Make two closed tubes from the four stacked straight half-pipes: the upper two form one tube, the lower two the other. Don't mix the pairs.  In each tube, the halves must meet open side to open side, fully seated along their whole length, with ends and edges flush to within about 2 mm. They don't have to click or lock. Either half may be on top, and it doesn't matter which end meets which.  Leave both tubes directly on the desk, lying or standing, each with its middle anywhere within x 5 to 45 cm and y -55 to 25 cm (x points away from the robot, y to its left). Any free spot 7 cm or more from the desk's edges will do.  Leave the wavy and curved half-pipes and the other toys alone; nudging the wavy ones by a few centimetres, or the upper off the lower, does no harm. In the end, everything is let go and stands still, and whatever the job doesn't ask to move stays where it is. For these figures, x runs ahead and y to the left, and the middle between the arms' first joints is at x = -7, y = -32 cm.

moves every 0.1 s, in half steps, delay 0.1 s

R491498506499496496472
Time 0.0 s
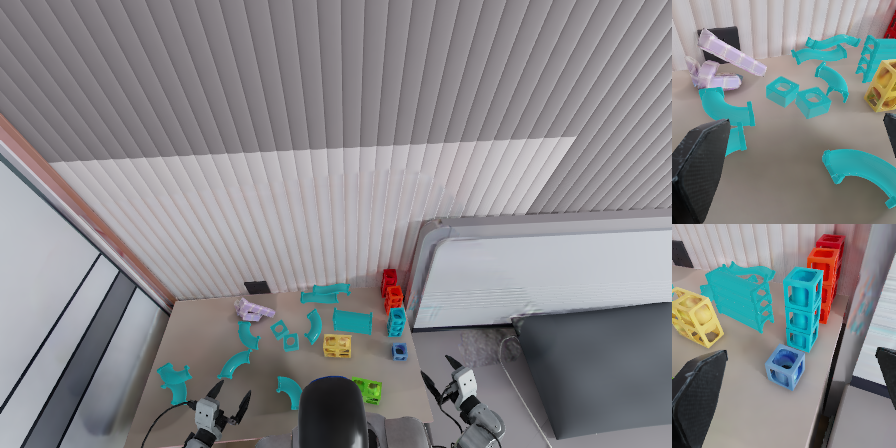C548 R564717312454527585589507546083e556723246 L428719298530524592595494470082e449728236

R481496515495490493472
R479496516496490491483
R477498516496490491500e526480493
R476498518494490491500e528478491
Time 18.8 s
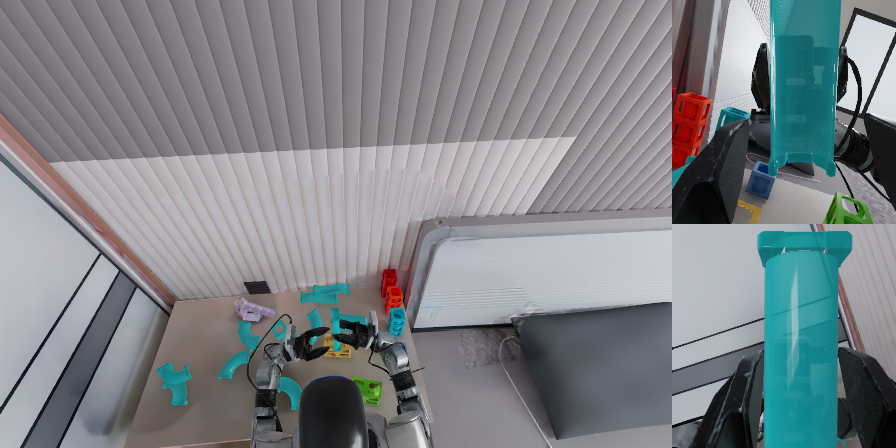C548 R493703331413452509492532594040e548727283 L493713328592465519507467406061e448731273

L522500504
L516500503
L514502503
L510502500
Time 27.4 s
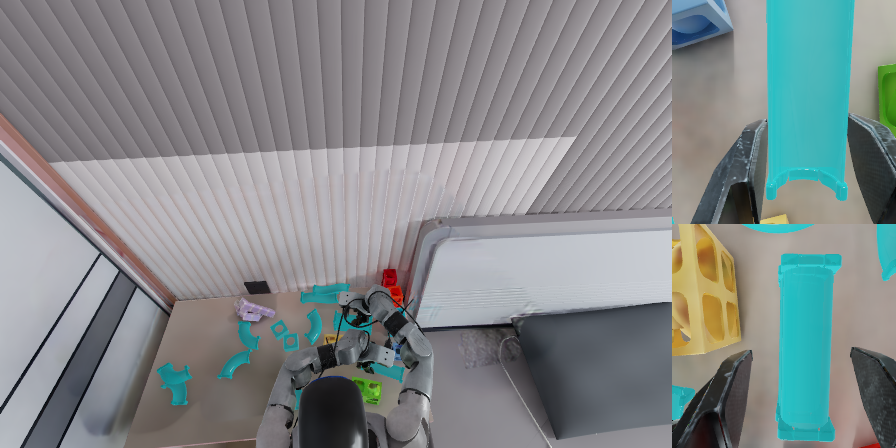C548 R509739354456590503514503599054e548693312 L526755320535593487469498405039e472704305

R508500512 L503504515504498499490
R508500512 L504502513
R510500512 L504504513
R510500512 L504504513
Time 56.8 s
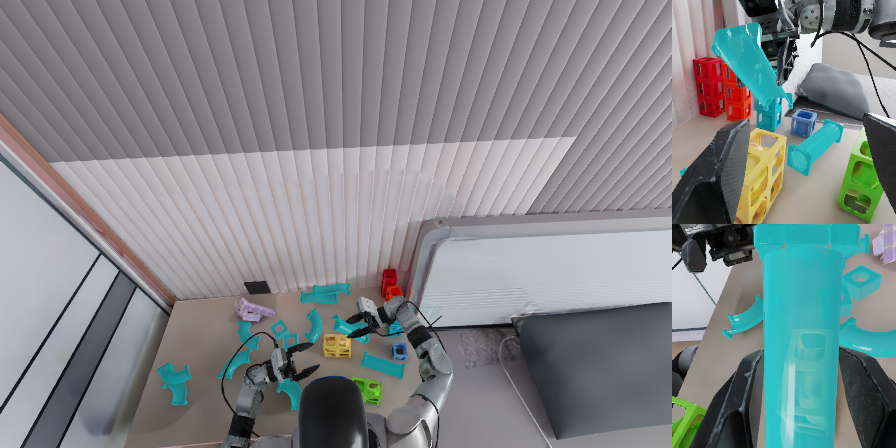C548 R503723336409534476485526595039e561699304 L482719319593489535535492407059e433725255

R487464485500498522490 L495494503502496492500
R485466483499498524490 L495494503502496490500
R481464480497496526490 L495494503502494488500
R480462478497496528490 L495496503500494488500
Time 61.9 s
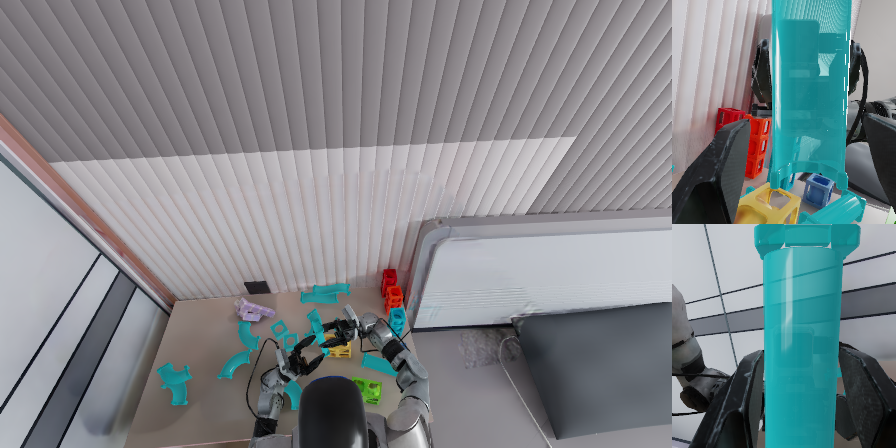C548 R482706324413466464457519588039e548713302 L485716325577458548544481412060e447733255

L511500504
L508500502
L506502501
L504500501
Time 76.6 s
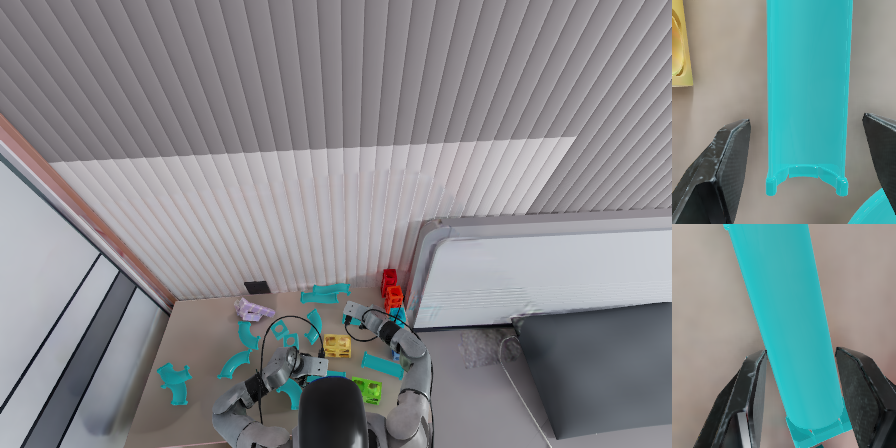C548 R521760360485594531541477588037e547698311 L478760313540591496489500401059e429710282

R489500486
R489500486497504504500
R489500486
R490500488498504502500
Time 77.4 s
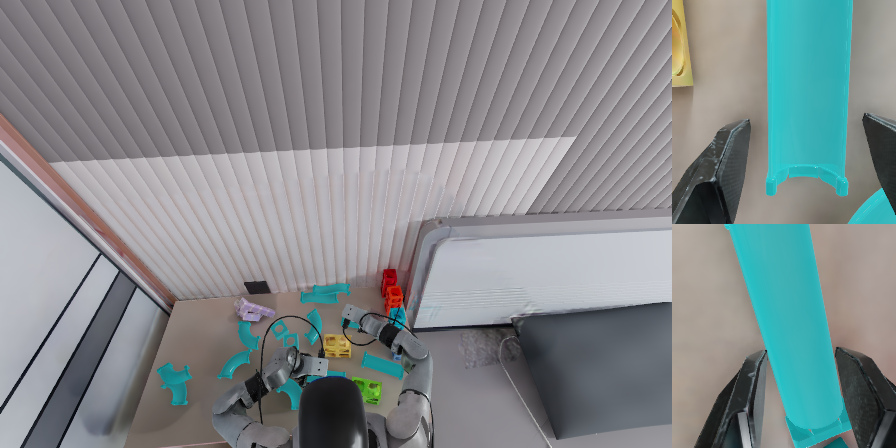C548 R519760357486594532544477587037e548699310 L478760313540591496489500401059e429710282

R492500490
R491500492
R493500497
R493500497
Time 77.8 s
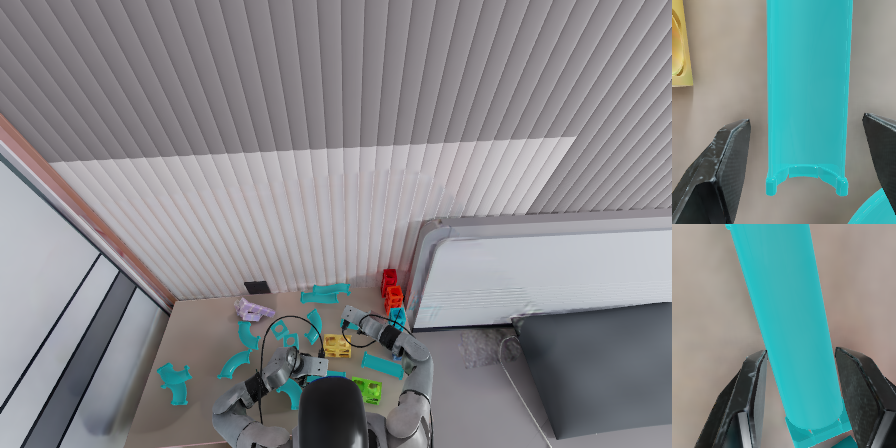C548 R519760355486594532545477586036e549700310 L478760313540591496489500401059e429710282

R493500497
R493500497
R493500497
R494500497
R496500497
hold
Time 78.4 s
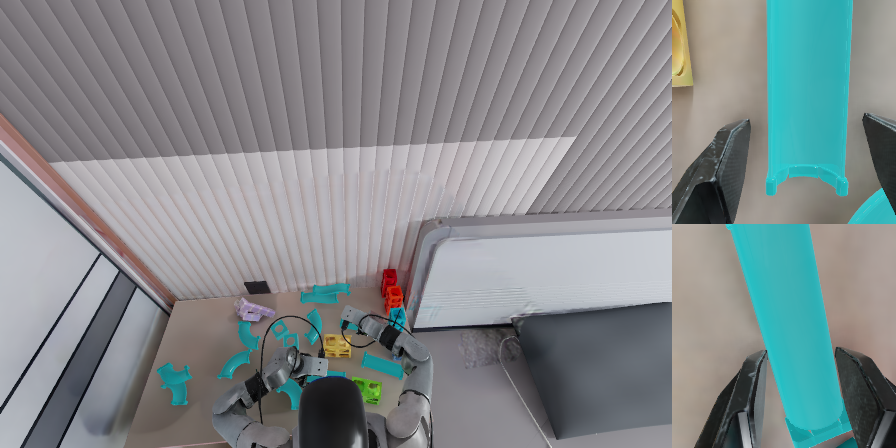C548 R518760355485594532545478586036e549700310 L478760313540591496489500401059e429710282

hold
hold
hold
R500500500500502500514
R500502500500502500514
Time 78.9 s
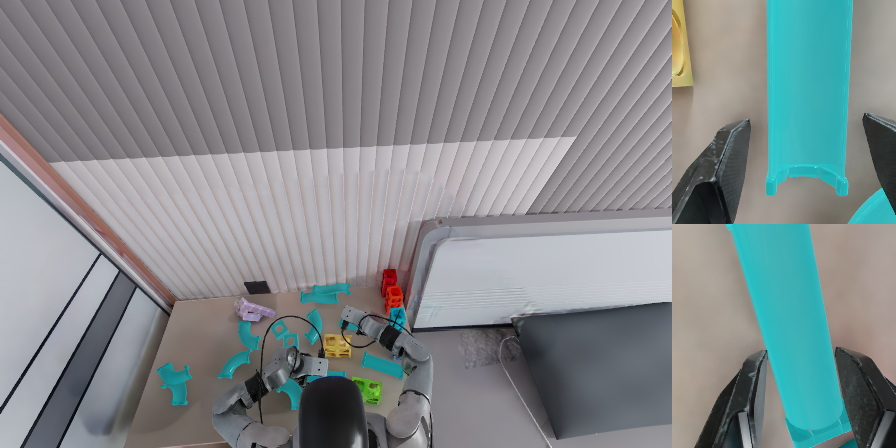C548 R518760355485594531545478587038e549700310 L478760313540591496489500401059e429710282

R500500500500502500510
R501496504
R501496504
R501496504
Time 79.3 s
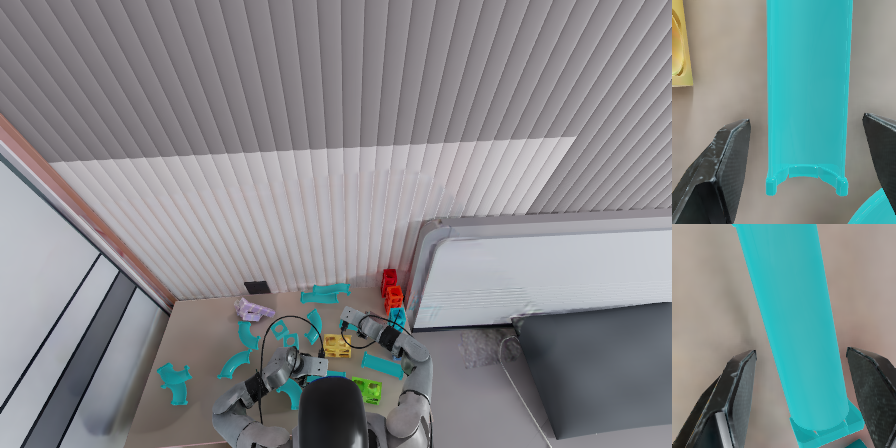C548 R518760354485594531546479586049e549701310 L478760313540591496489500401059e429710282

R501496504
R493496505495490507500
R489494506487480514500
R485498505484472517500
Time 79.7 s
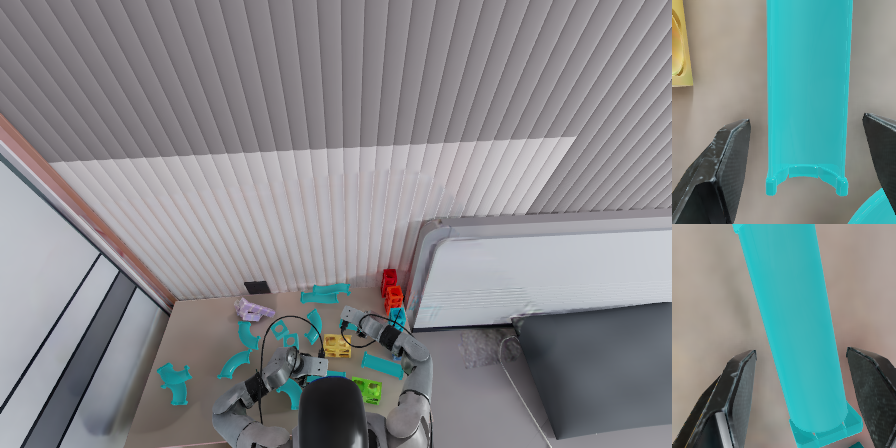C548 R517760355481594528544482588049e548700310 L478760313540591496489500401059e429710282

R491504506483470515500
R489506504482470517500
R489508504482470517500
R497510504490480510500
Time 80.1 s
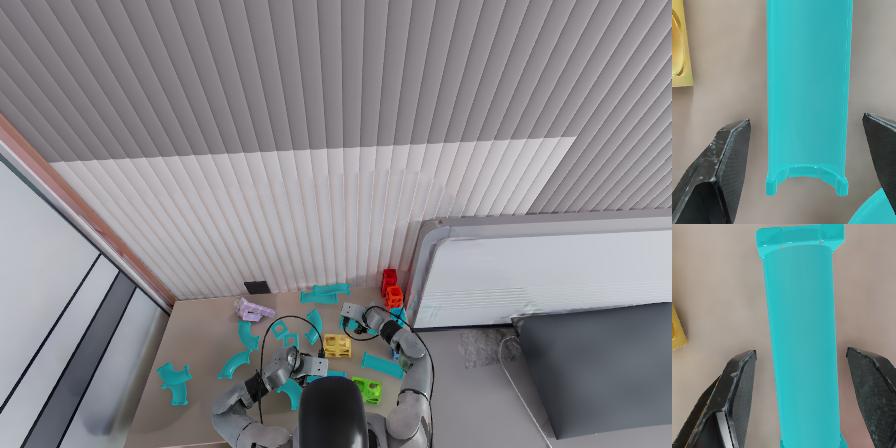C548 R513760355466593514530497595049e546698311 L478760313540591496489500401059e429710282

R501512504495488505500
R507508503
R504506501
R506502499
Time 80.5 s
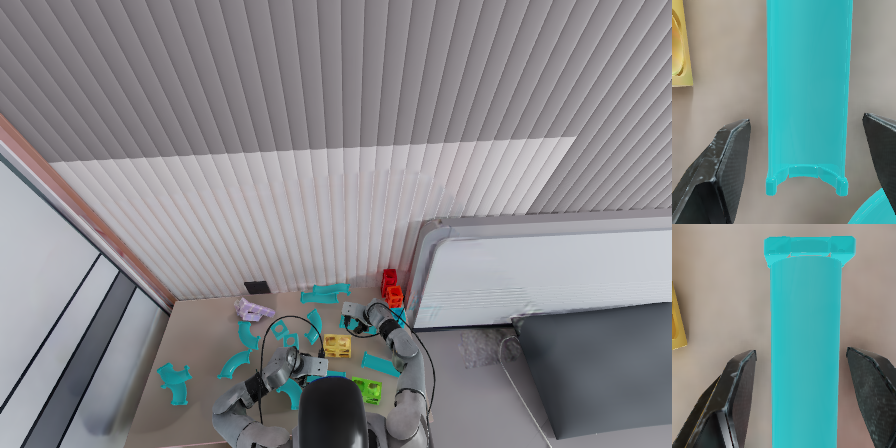C548 R513761356461592508524502597049e542700312 L478760313540591496489500401059e429710282

R502502498
R502502498
hold
R502500500500498498460
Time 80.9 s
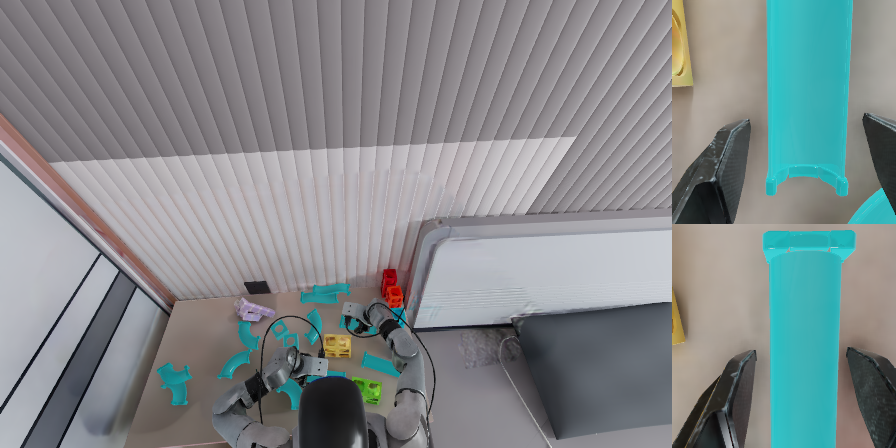C548 R513761356461592508523502597049e542700312 L478760313540591496489500401059e429710282

R500500500500500498460
R500500500500500500462
R500500500500500500463
R500500500500500500463
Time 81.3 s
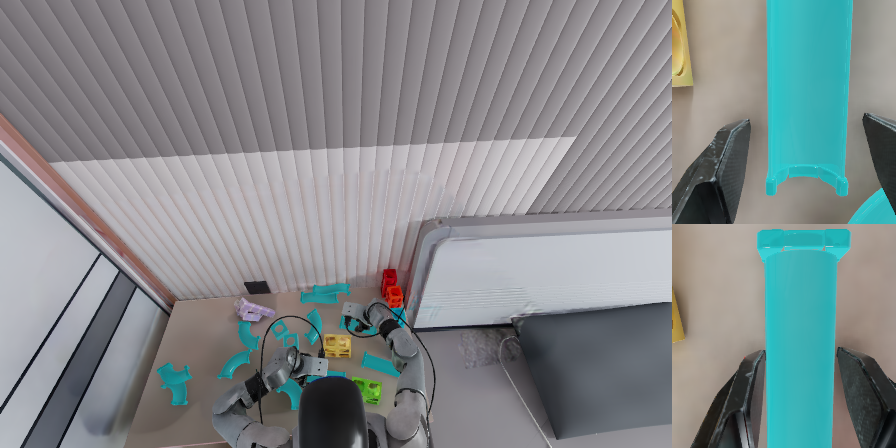C548 R513761356462592508523501597039e542699312 L478760313540591496489500401059e429710282

R500494500 L500494500
R500486500 L500486500
R500474498 L500476500
R500468498 L500470500
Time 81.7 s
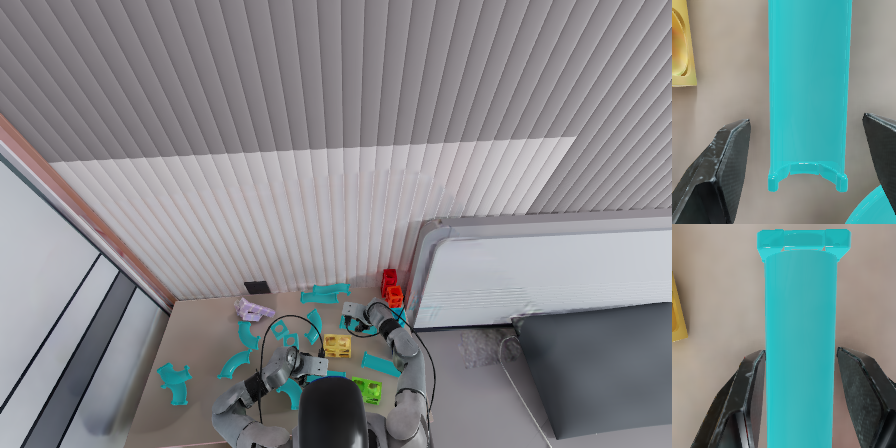C548 R513760356463592507522501597039e543699312 L478758313540592496489501401059e429710282

R494466497 L500470500
R495466495 L498476500499498496500
R498466491 L496480499499496494500
R496464487 L496484499500496492500
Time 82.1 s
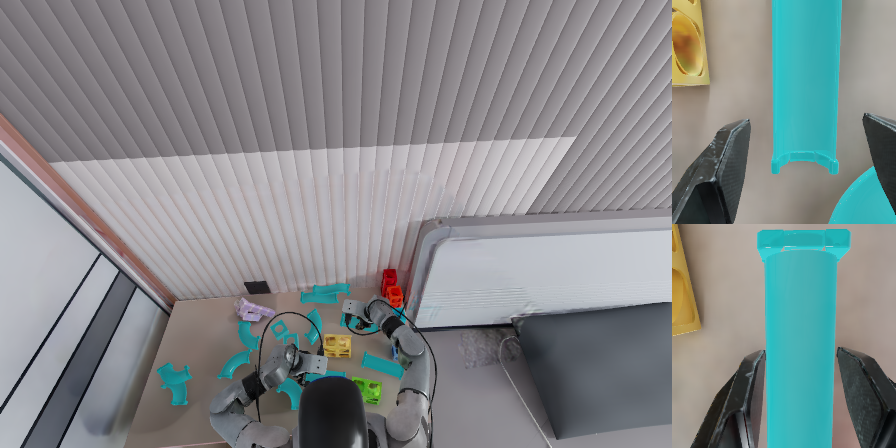C548 R514755355464593508522501598039e546695312 L478754314541591496490501401059e428708283

R492464486499498506490 L499484496500498492500
R494462489501500506490 L499484496499498494500
R494462491501500506490 L496484497499498494500
R491470492 L498490498
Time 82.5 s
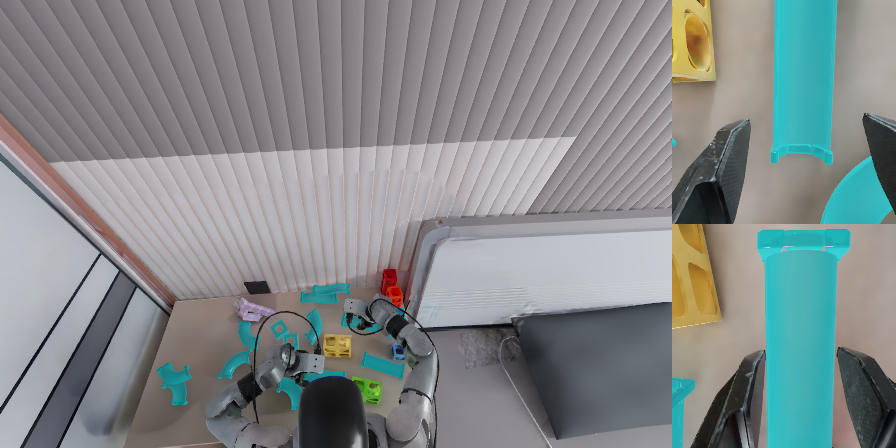C548 R515749353463593507522501598038e550692311 L477751313544590497491501400059e427707281

R492470490501500506490 L496490497499498494500
R492468488501500506490 L497490495500496492500
R494464489501500506490 L493488495500496492500
R490462488500500508490 L494486497502496490500
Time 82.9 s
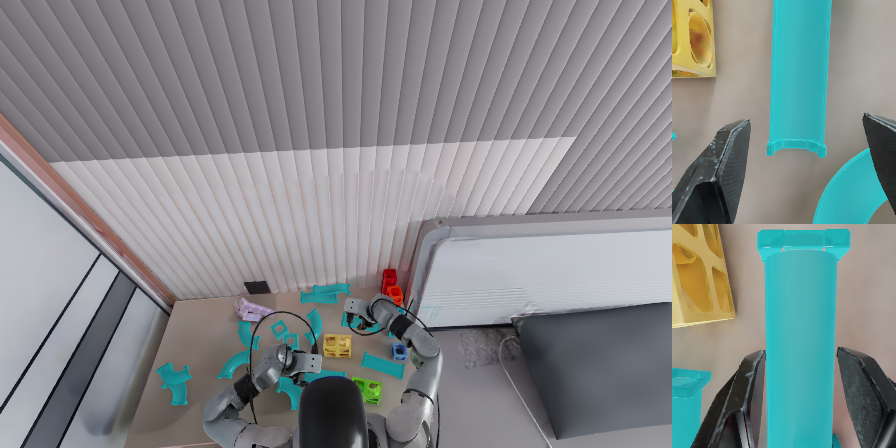C548 R515745351462592507522501598038e553690311 L476750313547588497493501400059e425706279

R490462486500500508490 L494486499502496492500
R490462486500500508490 L496486499502496490500
R490462486501500506490 L496486499502496492500
R492468490501500506490 L496490499502498492500
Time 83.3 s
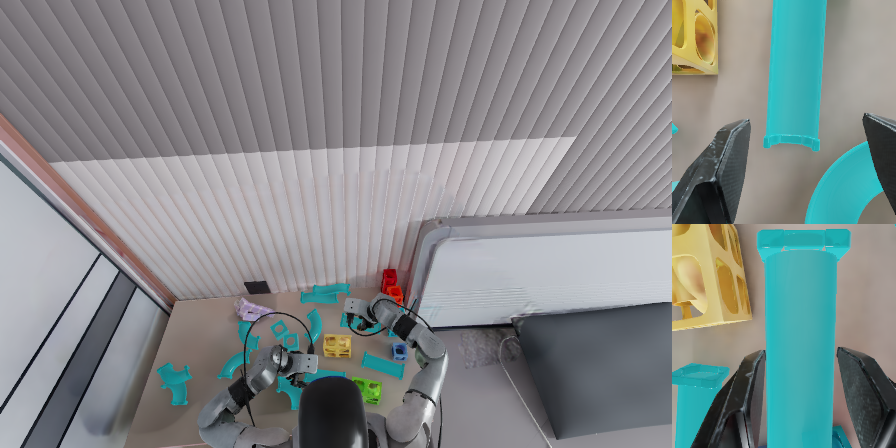C548 R514740349460591507521502598038e556688310 L475748312550586499495502400059e424705277

R488470490503500507490e511502494 L494490499502498492500
R484470487502500509490e511504494 L492490498502496490500
R485466485504500509490 L490490498502494490500
R487466483502500509490 L490490498500494490500
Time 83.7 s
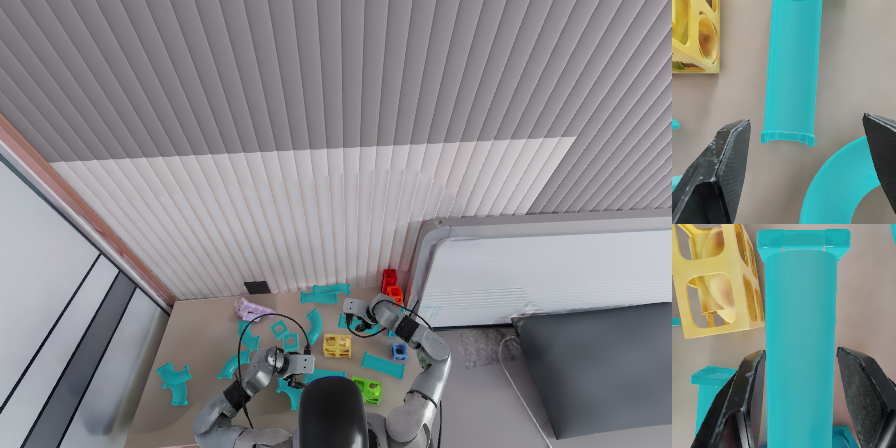C548 R512735346457590507520502598038e558687309 L474746311554584500496502400059e422705274

R485468481502500509490 L490488498500494490500
R483470481500500510490 L490488500502494490500
R483470481502500511490 L490488500502494490500
R487474485500502508490 L492490500502496490500
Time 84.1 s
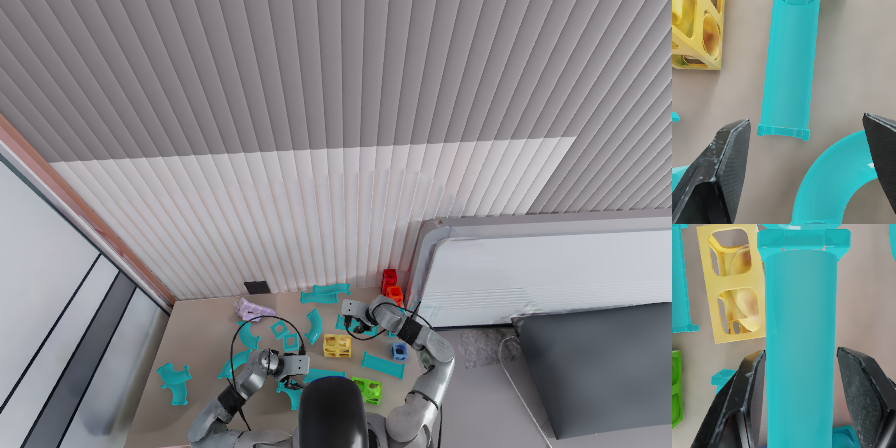C548 R510730343454589508520501598038e559686308 L472745311558581502499503400059e421704270

R485480483500502508490 L490492498502494490500
R481482482500502508490 L488494498502494490500
R476480479502500511490 L486492497502494488500
R478482477502500511490 L486492499502494488500
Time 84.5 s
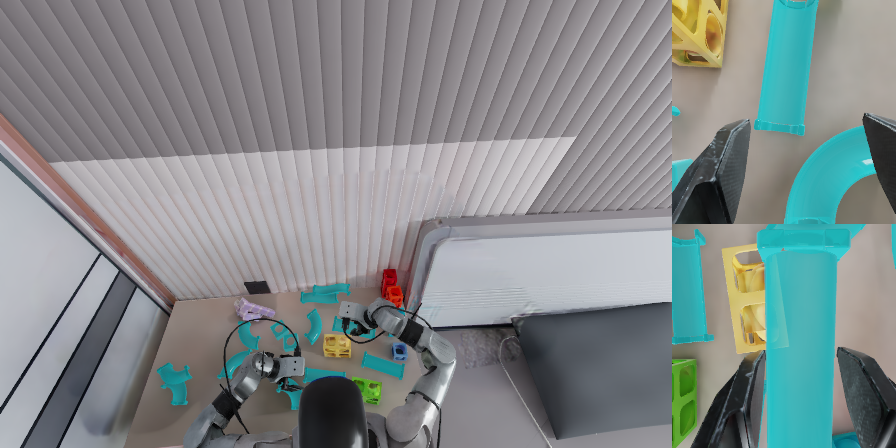C548 R508728340452587509520501598038e560685307 L470744310562578504502503400059e420703267

R474482477502500513490 L486492499502494488500
R474482477502500513490 L486492499502494488500
R474482477502500513490 L486490497500492488500
R481484482500498508490 L490492500502494490500
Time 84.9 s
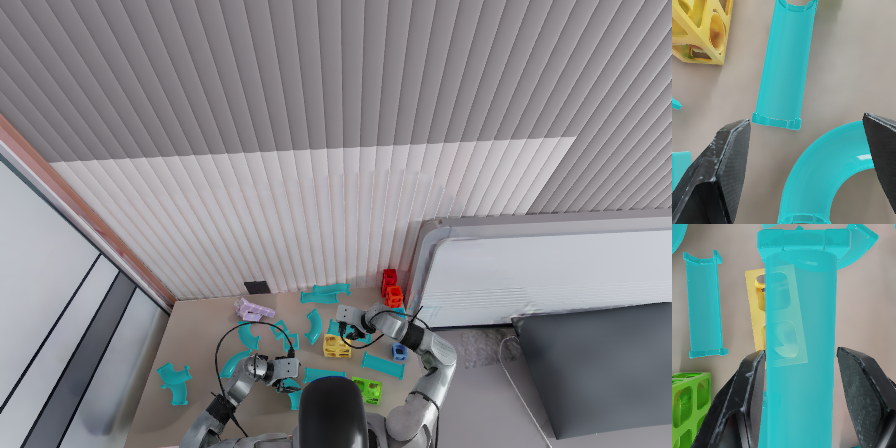C548 R504725337447584510520501598038e560687307 L468743309567574506505504400059e419702263

R479490482500498508490 L490492500502494490500e499504484
R477494481500500508490 L486496499502494490500
R470494478502500511490 L484496497502494488500
R472496476500500508490 L484494497502494488500
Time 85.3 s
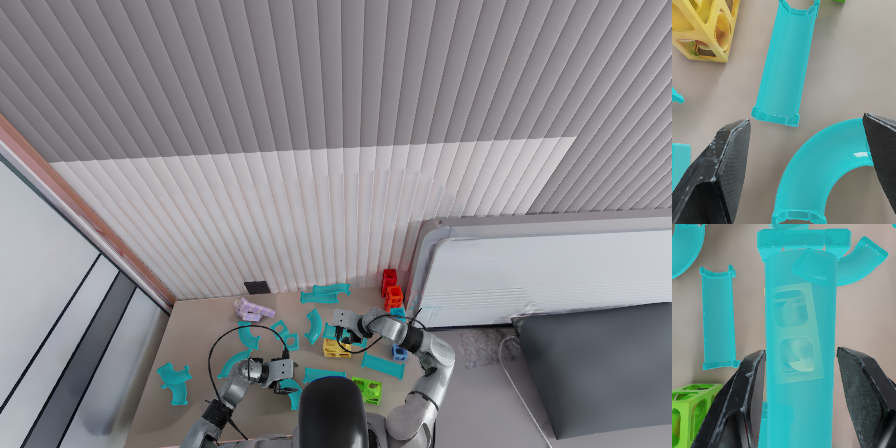C548 R500724333444582510519501598038e559689307 L466742308570571509508504400059e419702260

R474498477500500508490 L485494495500494488500
R476498477500500508490 L484494497500494488500
R474498477500500510490 L482494497500494488500
R479496484500500508490 L486496497502494490500
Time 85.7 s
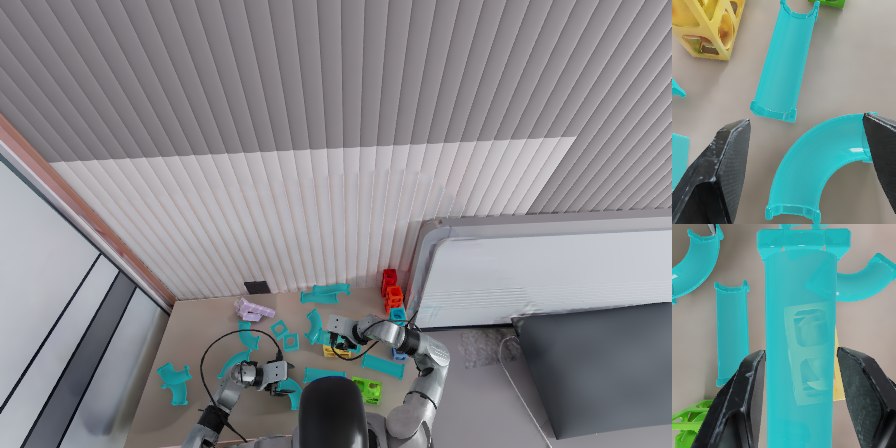C548 R495725329441580510518501598038e558692308 L464742307574566511511504401059e419702257

R481502484e500500500 L489496496502494490500
R481506482e500496502 L489496496502494488500
R476512475 L485496495500492488500
R474514475497498504490 L485498495501492486500
